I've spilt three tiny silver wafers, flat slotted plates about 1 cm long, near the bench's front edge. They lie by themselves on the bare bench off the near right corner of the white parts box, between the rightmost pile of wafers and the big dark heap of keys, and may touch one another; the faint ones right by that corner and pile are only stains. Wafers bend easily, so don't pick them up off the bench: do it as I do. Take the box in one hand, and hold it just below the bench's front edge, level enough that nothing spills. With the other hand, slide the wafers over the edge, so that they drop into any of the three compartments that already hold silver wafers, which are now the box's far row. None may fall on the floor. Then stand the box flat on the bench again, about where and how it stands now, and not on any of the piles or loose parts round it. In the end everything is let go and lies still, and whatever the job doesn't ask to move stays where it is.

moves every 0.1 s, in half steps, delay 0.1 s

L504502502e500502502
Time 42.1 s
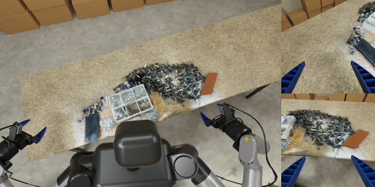C569 R586750325465559573590501543102e592713212 L353751305533555577592500461102e377726209

L512510514498502496500e497508508
L525522527499504494500e492516517
L539530541497508492500e489524527
L556536553497512488500e485530537
L573538565497514488500e485534544
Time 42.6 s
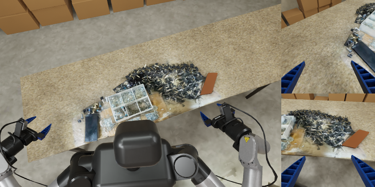C569 R586750325465559573590501543102e592713212 L361757313540554574590493457102e375731214

L586540573495516487500e484536552
L603536579495522487500e482536564
L617532583495524487500e483536572
L629524582495526491500e486532579
L640518577495528493500e488528585
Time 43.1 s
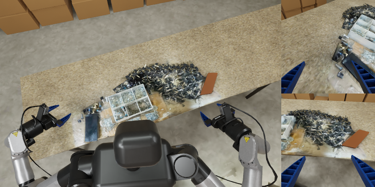C569 R586750325465559573590501543102e592713212 L384766331556552564581482444102e372738228

L649510570496530498500e491522590
L652506559496530502500e495514592
L653498549498530504500e497506592
L651494536499530506500e501498593
L644494526501530510500e503490591
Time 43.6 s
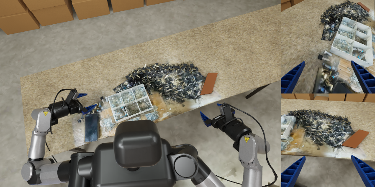C569 R586750325465559573590501543102e592713212 L422768347570554546565478427102e370742251

L635494514502530514500e505482589
L625494503504528515500e508476584
L611494495506524517500e509472576
L598498490506522517500e512468570
L584500486506520517500e513464562
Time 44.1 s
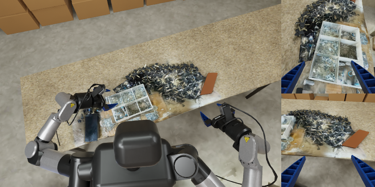C569 R586750325465559573590501543102e592713212 L456767348572563529547488412102e372736273

L569502482506516517500e512462554
L557502483506516515500e511464546
L544504483506514515500e511466540
L534506488505510513500e510470531
L526504489505508511500e507476523
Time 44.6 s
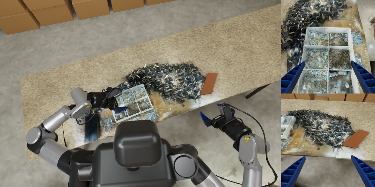C569 R586750325465559573590501543102e592713212 L469768345566571524537496407102e375729284

L515504492503504506500e504482515
L509502495e503490508
Le502496504
hold
hold
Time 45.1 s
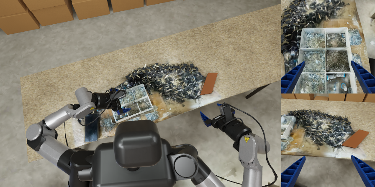C569 R586750325465559573590501543102e592713212 L472769343564573524535499406102e376726287

hold
hold
L505528509500500502460
L508550515500498502460
L510554513500498500460
L505534507500500500460
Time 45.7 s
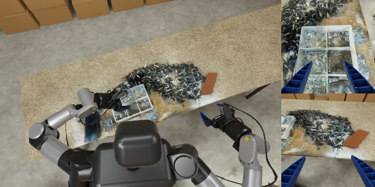C569 R586750325465559573590501543102e592713212 L473774345564573525536501407063e377728288

L504528502498500500466
L505528507498500500482
L505530505498500500495
L503522504
L502520502
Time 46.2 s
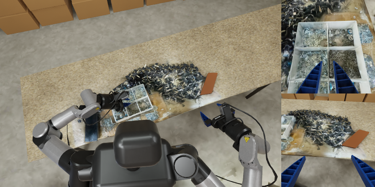C569 R586750325465559573590501543102e592713212 L474781347564573524535500406023e379733288

L502516502
L502514500
L502512502
L502512502
L502512502
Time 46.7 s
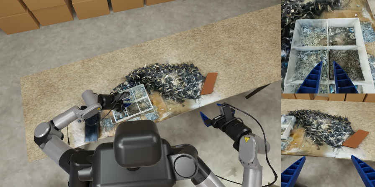C569 R586750325465559573590501543102e592713212 L475785347564573524535500407023e380734288

L502512500
L500508500
hold
hold
hold
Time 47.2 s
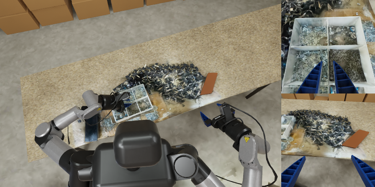C569 R586750325465559573590501543102e592713212 L475786347564573524535500406023e380735288

L500502500500500500477
L500500500500500500477
L500500500500500500490
hold
hold
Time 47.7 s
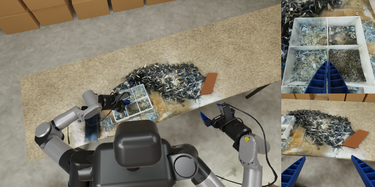C569 R586750325465559573590501543102e592713212 L475786347564573524536500407002e380735289

hold
L500498500
L500494500
L502474498
L504454497
L508458501
L507474505
L504490502
L504490502
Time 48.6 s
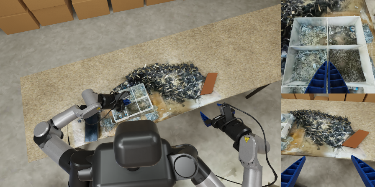C569 R586750325465559573590501543102e592713212 L475782346563574524536499407002e380733289

L504490502
L504490502
L504490502
L504492502
L504494502
L502496500
L502496500
L502496502
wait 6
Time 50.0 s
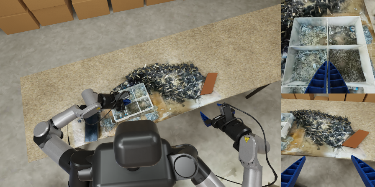C569 R586750325465559573590501543102e592713212 L475781347564573524535500407002e380733290

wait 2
L507494493500504500499
L514488486
L519490480500506500499
L521496476502510500499
L519500476500510500499
L521504474500508502499
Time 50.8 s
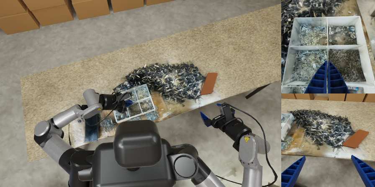C569 R586750325465559573590501543102e592713212 L479778343565573521531500405002e381732291

L521504474500508502499
L521502474500510502499
L519502474500510502499
L521502472500510500499
L515504480500506500499
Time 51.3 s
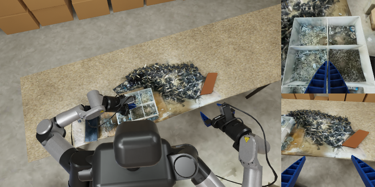C569 R586750325465559573590501543102e592713212 L485778337566573516523500403002e383733293

L512504481500506502499
L517504480500508502499
L521504474500508500499
L519504474500508500499
L519504474498510502499
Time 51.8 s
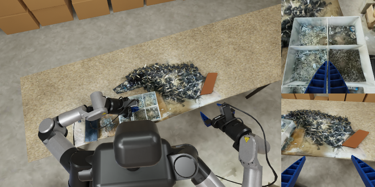C569 R586750325465559573590501543102e592713212 L489778333567573513519500402002e385734294

L519504474500510502499
L519504474500508500499
L519506474500508500499
L514504482500506502499
L514504482500506502499
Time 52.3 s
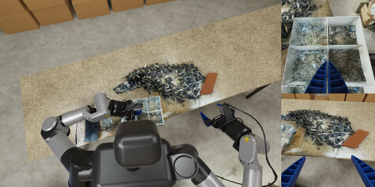C569 R586750325465559573590501543102e592713212 L494778328568573508512500401002e387735296

L517504480500508502499
L519504474500510502499
L519504474500510500499
L520504472500508500499
L519504474500508502499
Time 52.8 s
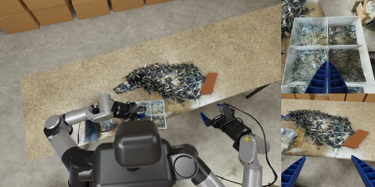C569 R586750325465559573590501543102e592713212 L499778323568573504505500400002e390736298

L519504474500510502499
L519504476500510500499
L512504481
L512504481500504502499
L517504478500506502499
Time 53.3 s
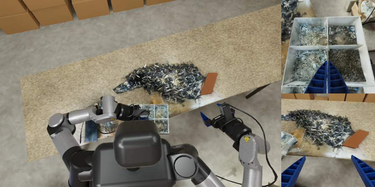C569 R586750325465559573590501543102e592713212 L504778318568573499499500400002e394737301

L521504472500508500499
L519506474500508502499
L517506474500508502499
L519504476500508500499
L519504476500508500499
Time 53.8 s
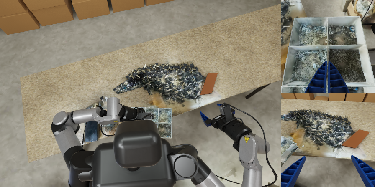C569 R586750325465559573590501543102e592713212 L508778312568573495493500400002e398738303

L519504476500508502499
L512506483
L512506483500504502499
L515506480500506502499
L519506476500506500499
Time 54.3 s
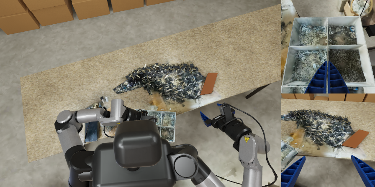C569 R586750325465559573590501543102e592713212 L513778307568573491487500401002e403739305

L519506478500506500499
L519506476500506502499
L519506476500506502499
L517506476502506500499
L517506476500506500499
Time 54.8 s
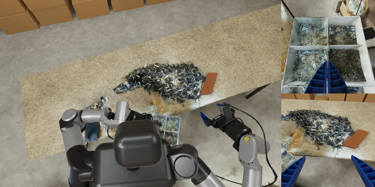C569 R586750325465559573590501543102e592713212 L519779302567573488483500401002e408741307

L512504481
R492506501496500498460 L512506483500504502499
R486510502494500497460 L515508480500506502499
R482512502492500497460 L519506476500506502499
R482514502492500497460 L519506478502506502499
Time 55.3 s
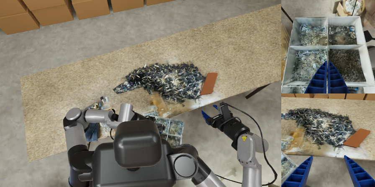C569 R585751326466561571591501542064e592712212 L522779297567573485479500402002e412742308

R480514502493500495460 L519506478502506500499
R482514502491500495465 L519506476500506500499
R480514502491498495481 L519506476500506502499
R481514504493498495495 L519506476500506502499
R486508502 L512506485
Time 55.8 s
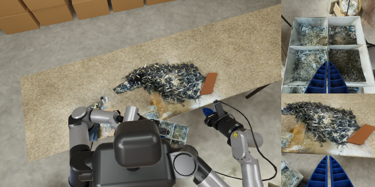C569 R580755326468567567591501542004e594706214 L528779292566573482474500403002e418742309

R484510502494500497500 L508508483500504500499
R482516502491502495500 L511512479
R475518503489500495500 L513514473500504502499
R473516503491498495500 L514512471500506502499
R475516503491498495500 L509516475
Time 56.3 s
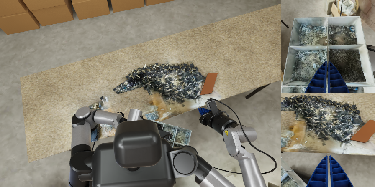C569 R575758327471573562591502540004e597700218 L531781287565573480471500404002e422744309

R476518501491498495500 L507520477
R476518501491498495500 L507520475500504500499
R473516503489500495500 L507522477
R473516503489500495500 L504528484
R473516503491498495500 L501534490
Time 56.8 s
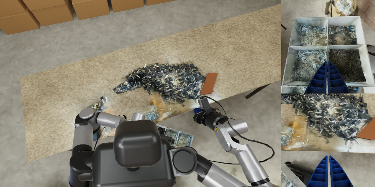C569 R570763328475580555592502539004e601694226 L533785282565573479469500405002e425746308

R475516503491498495500 L503532488
R475516503491498495500 L501532492
R478516501491498495500 L499532494e496504498
R478516501491498495500 L498534498e494502497
R478516501493498495500 L496534500
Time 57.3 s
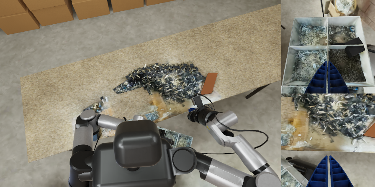C569 R564767329478585548592502539004e604689237 L534792281565573478468500405002e425749306

R478516501493498495500 L496532500
R478516499490498497500 L496534498
R478514501490498497500 L498534498
R481514504491500495500 L496534498
R488510503495500495500 L498524496
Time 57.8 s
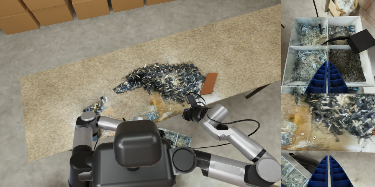C569 R558771329481590540592502538004e607687250 L534801282565573479468500405002e424751304

R484510502495498495500 L496522500
R480514502491500495500 L495526505
R475516503491498495500 L488522513500496502499
R477516507491498495500 L486512518498492502499
R477516505491500495500 L485506522500490500499
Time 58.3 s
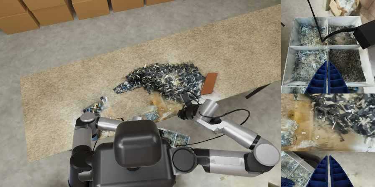C569 R553775329485593533593501538004e606686263 L532805285565574480471500404002e422753303

R477514507491500495500 L487504523500490498499
R475514505491498495500 L487502521500486500499
R475514505490498497500 L489500523500482500499
R475516505490500497500 L489498523500482500499
R477516505491500495500 L487500523500480500499
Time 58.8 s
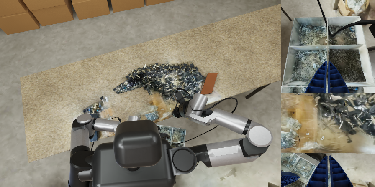C569 R547779330489596525593501537004e604685278 L529806292567574490485500401002e417754301

R477514503491498495500 L487498521500480500499
R479512506492500497500 L488498517500482500499
R485508504494500497500 L493498511500486498499
R486508502494500497500 L493500511500488498499
R483508504494500497500 L491500511500488500499
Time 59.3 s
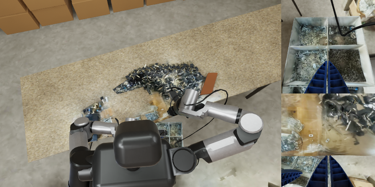C569 R543782331492598518593501537004e599685289 L527805297568573500501500400002e414757297

R485508504494500497500 L490500513500486500499
R487508505494500497500 L495498511500488500499
R488508503 L495500509500490500499
R492504501 L497498506502494500499
R494504501496500498500 L496498502500494500499
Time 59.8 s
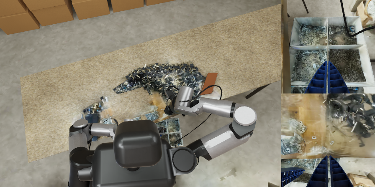C569 R540784331494599514593501537004e596686295 L525805300567573507511500401002e413759295

R492506503 L498498504500494500499
R490506503496500498500 L498498504500494500499
R492504501 L498498504500494500499
R494504501496500500500 L498498502500496498499
R494504501 L498498502502496498499
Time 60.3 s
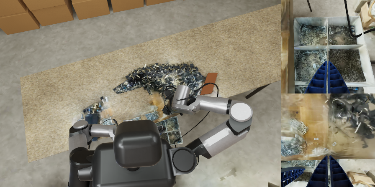C569 R538785332495599511593500537004e594686298 L524805302567574511516499401002e413760294

R494504503498500498500 L498498504502494500499
R494504501 L498498502
R494504501498500498500 L500496502500496498499
R496504502496500498500 L500498502
R494504501 L498500504500496500499
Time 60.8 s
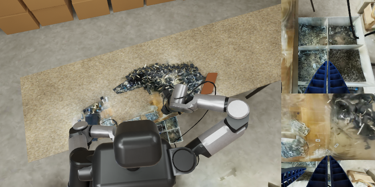C569 R537786332496600509593500537004e592687301 L524805304567573514521500402002e412761293

R494504501 L498498504500494500499
R494504501498500500500 L498498504
R496504502496502500500 L500498500500496500499
R496504500 L500498502
hold
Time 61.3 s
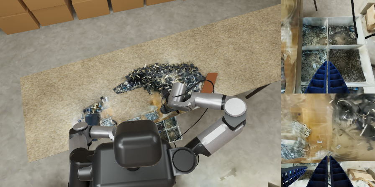C569 R535787332497600507593500536004e590687303 L523805305565574517525500403002e412762292

hold
L500498496
L500498496
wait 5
R500506504
R499512508
R499514510
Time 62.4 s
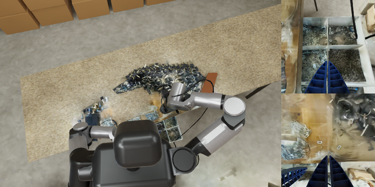C569 R535788333497600506593500536004e589688304 L523805305566573517525500403002e412762292

R499514508
R499512508
R501510506
R501510506
R499510506
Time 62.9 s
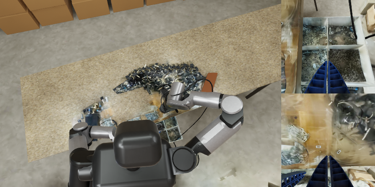C569 R535791334497600506593500536004e588689306 L523805305566574517525500403002e412762292

R499508506
R499506506
R500506504
R500508504
R501508506
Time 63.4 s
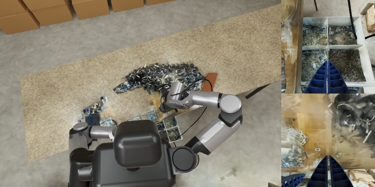C569 R535793335497600506593500536004e588690307 L523805305566574517525500403002e412762292

R502506504
R500506502
R500508502
R500506502
hold
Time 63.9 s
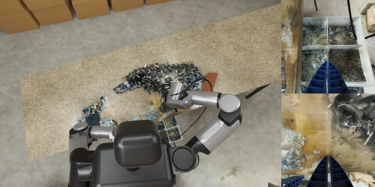C569 R535794336497600506593500536004e587690307 L523805305566574517525500403002e412762292

R500504500
R500506500
R500504500
R500504500
R500504500
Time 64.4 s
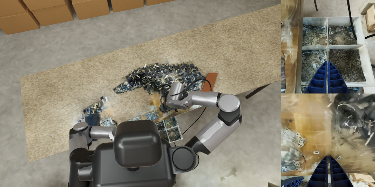C569 R535795336497600507593500536004e588690307 L523805305566574517525500403002e412762292

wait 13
R500500498
R500498498
R506498487
R509500477
R511500475
R509500475
R511500473
R511500473
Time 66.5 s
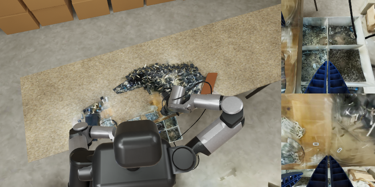C569 R537795330497600507593500536004e590690305 L523805305566574517525500403002e412762292

R511500473
R509500473
R506494487
R502488502
R502490518500504500500
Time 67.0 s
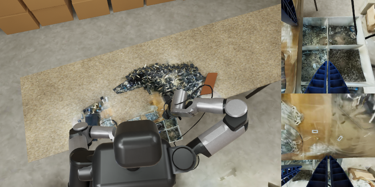C569 R539794325497600506593501536004e592689302 L523805305566574517525500403002e412762292

R500494530502506498500
R500496532502506498500
R498496530500506500500
R499498528500506500500
R499498524502506500500
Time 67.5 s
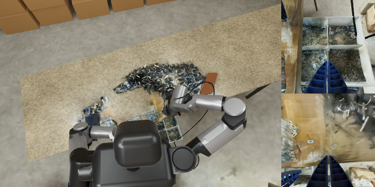C569 R539794331498600506595500531004e591689303 L523805305566574517525500403002e412762292

R498498520
R498498520500504500500
R498498518500504500500
R500498518
R498498514502502500500
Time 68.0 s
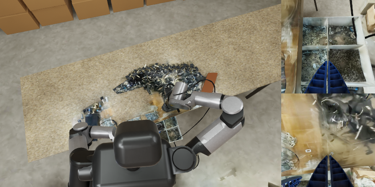C569 R539794336498600506596500527004e589690305 L523805305566574517525500403002e412762292

R498496514502504500500
R498498514
R499498512500502500500
R499498510
R499498510500502500500
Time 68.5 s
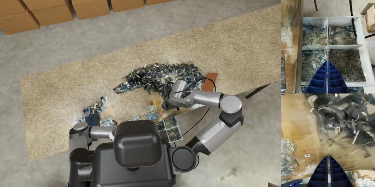C569 R539794339499600507597500525004e588690306 L523805305566574517525500403002e412762292

R499498510
R499498508
R499498508500502500500
R499498508
R499498506
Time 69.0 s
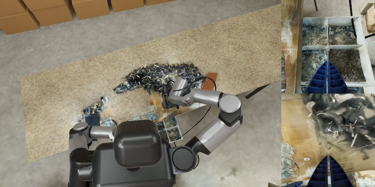C569 R539794341499600506597500523004e588690307 L523805305566574517525500403002e412762292

R500500504
R498502504
R497504506
R500504504
R500504502
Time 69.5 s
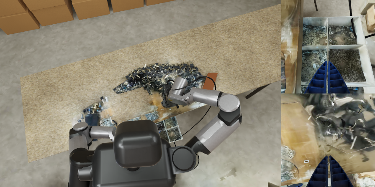C569 R539794342499600506597499523004e587690308 L523805305566574517525500403002e412762292

R500504500
hold
hold
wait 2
R501500490
R504500480
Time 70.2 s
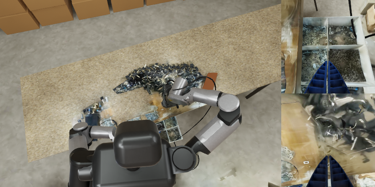C569 R539795342499600507597500523004e587691308 L523805305566574517525500403002e412762292

R507500475
R507500475
R505500472
R505500472
R507500473
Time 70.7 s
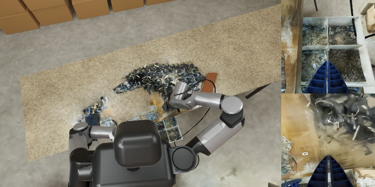C569 R540795336499600507597500523004e590690305 L523805305566574517525500403002e412762292

R507500473
R507500473
R508500471
R508500471
R507500473
